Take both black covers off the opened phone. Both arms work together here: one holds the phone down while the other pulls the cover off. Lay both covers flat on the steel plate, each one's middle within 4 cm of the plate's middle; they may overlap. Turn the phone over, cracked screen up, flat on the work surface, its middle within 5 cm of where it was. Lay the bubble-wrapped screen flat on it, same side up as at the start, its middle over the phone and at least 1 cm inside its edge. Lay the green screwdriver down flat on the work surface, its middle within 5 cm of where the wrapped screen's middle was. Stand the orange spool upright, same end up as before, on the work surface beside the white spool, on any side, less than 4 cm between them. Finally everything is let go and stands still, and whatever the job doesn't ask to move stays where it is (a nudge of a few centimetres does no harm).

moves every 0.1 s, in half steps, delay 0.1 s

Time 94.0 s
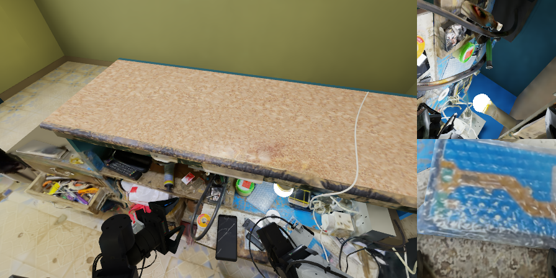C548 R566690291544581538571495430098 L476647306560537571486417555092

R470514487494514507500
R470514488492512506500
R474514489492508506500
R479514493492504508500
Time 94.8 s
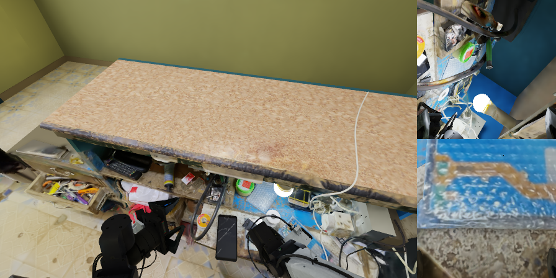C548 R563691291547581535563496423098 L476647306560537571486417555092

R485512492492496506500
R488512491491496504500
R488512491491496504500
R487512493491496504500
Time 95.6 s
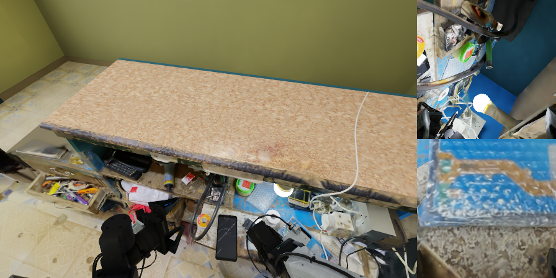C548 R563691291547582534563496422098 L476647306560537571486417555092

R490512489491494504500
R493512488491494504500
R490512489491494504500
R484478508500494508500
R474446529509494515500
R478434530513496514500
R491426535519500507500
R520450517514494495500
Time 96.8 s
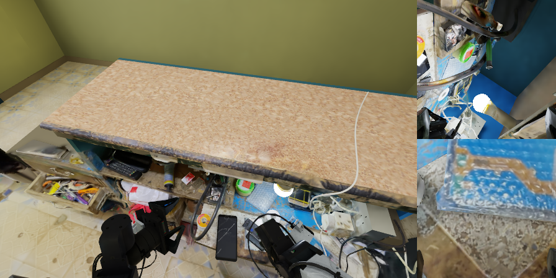C548 R561685290535587535571500429098 L476647306560537571486417555092

R551484509508474485500
R550486504506474483500
R549488502504474483500
R543488502504480484500
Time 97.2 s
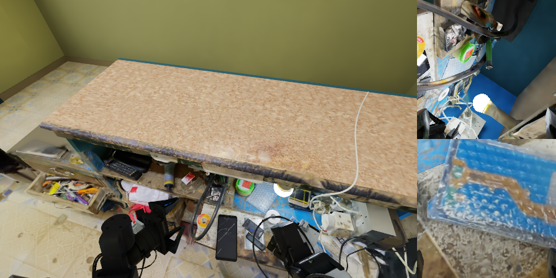C548 R566685290530586541581500441098 L476647306560537571486417555092

R538488503503482486500
R536490503503486486500
R537492501503486486500
R537494501503488488500
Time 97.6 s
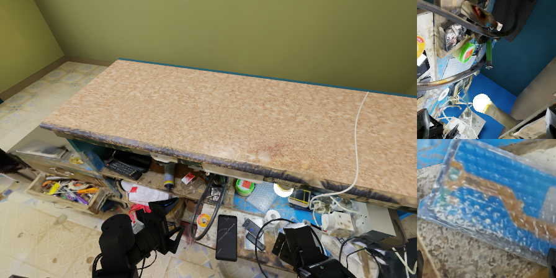C548 R569686289526587543587499451098 L476647306560537571486417555092

R534492502503492488500
R528490503505496489500
R524490504507500489500
R524488502509504490500
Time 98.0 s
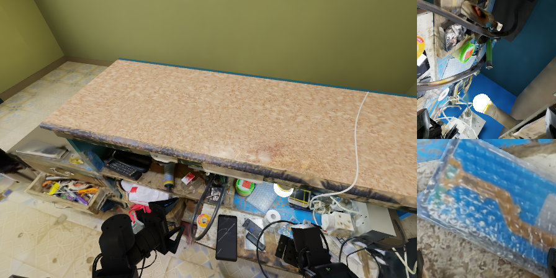C548 R571686289523587543591497458098 L476647306560537571486417555092

R524488502509508490500
R526486502509510490500
R524490504507510489500
R520492501504508491500
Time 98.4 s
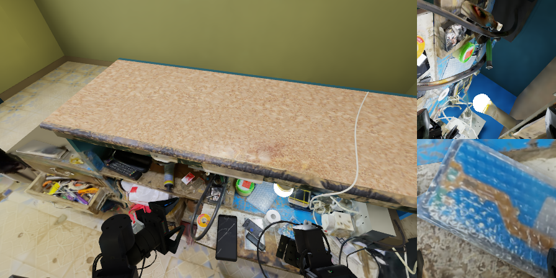C548 R571686289523587545591498459098 L476647306560537571486417555092

R515496499501506494500
R508498500
hold
hold
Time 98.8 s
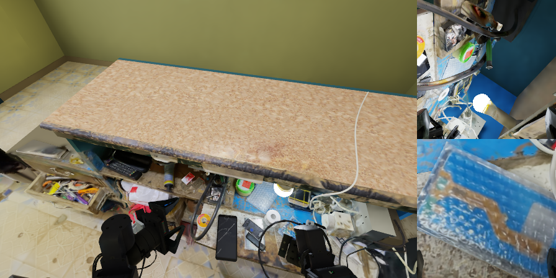C548 R574685290528585545590495456098 L476647306560537571486417555092

hold
hold
R498512500
R498522500500502502500
R499530496
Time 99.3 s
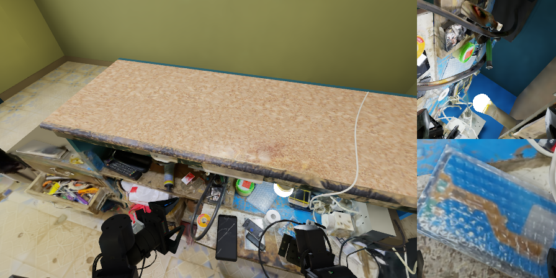C548 R574685290528584546589495455098 L476647306560537571486417555092

R499530494
R499526496
R499524496
R499520496498510500500
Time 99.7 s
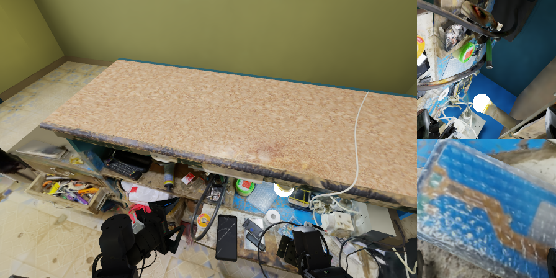C548 R574689290528584546589495455098 L476647306560537571486417555092

R497514497498516500500
R495512495498522501500
R492508498499526504500
R492506500498530508500
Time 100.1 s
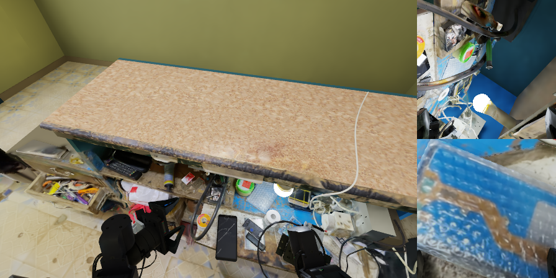C548 R575690291534582545585493449098 L476647306560537571486417555092

R490506500498530508500
R488506499500530508500
R488508499500530508500
R488508499500530508500
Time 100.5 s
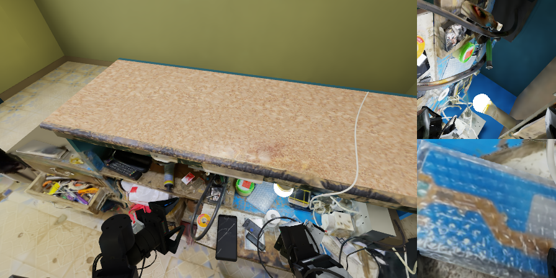C548 R575690292540582541578493438098 L476647306560537571486417555092

R488510499498530510500
R488510499498530510500
R486510499500530508500
R486510499500530508500
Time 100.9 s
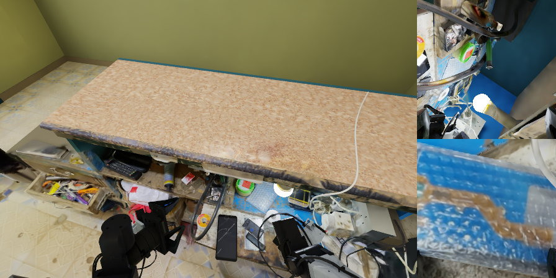C548 R575690292545582534567493426098 L476647306560537571486417555092

R488508499500530508500
R489508501500530508500
R489508503499530506500
R491506504499530504500
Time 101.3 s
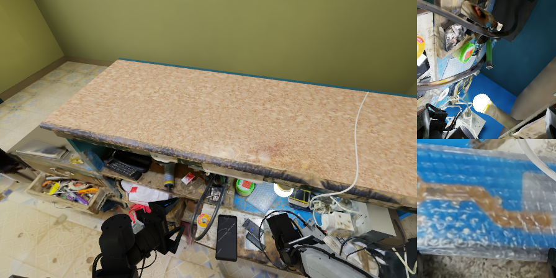C548 R574690292549583527555494417098 L476647306560537571486417555092

R491506504499530504500
R491506504499530504500
R493506504499532504500
R493506504501532502500
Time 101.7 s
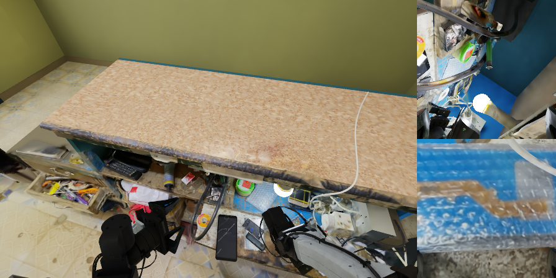C548 R574690293552583518541494409098 L476647306560537571486417555092

R493508504501532502500
R493508502501524504500
R491506502499514504500
R492506500497506503500
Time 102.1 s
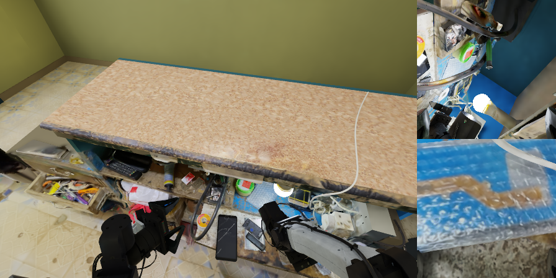C548 R574691294554583512529495404098 L476647306560537571486417555092

R492506500
R492506500
R491506502
R492506500
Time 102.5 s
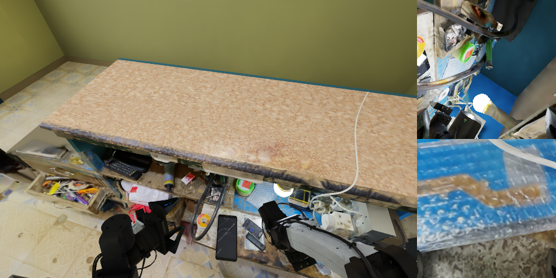C548 R574691294555583511526496404098 L476647306560537571486417555092

R492506500
R494506499
R494506499
R495506497
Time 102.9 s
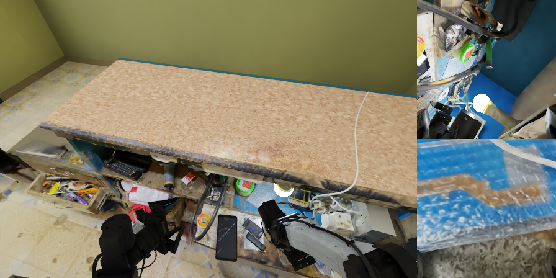C548 R574691294555583510525495403098 L476647306560537571486417555092

R494506499
R494506499
R495506497
R495506497
R495504497
R495506497
R497504497
R497504497
R497504497
R497504497
R497504497
R494482499503498503500
R492462500507498504500
R492450498507498504500
R492442506512498503500
R495450511516488502500
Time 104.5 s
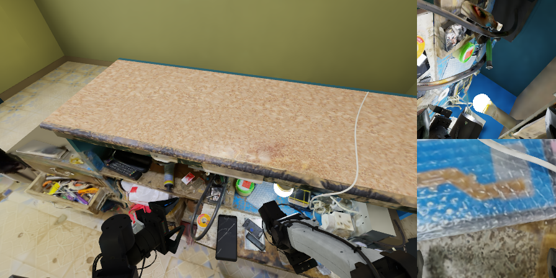C548 R573688291553585507526492404098 L476647306560537571486417555092

R496460509518478500500
R499472498515468498500
R502484484508464494500
R505490481504462491500
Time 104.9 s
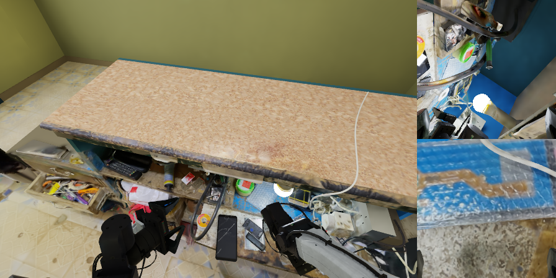C548 R571684291549586517535499406098 L476647306560537571486417555092

R506490483504462491500
R506490483504462491500
R506490483504464491500
R510492484504466493500
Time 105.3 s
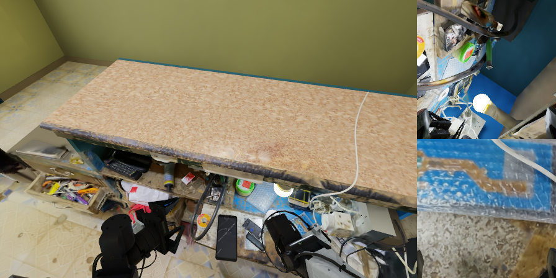C548 R571684287545585526552499414098 L476647306560537571486417555092

R512494484504468493500
R514496485504470493500
R516498483504472493500
R521498482501476494500
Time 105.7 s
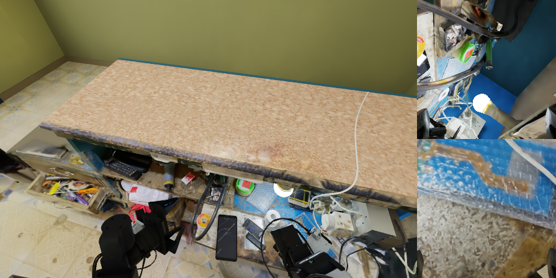C548 R571684285541585534564500423098 L476647306560537571486417555092

R523498483501480494500
R524500485503480495500
R522500485503480497500
R522500485503480497500
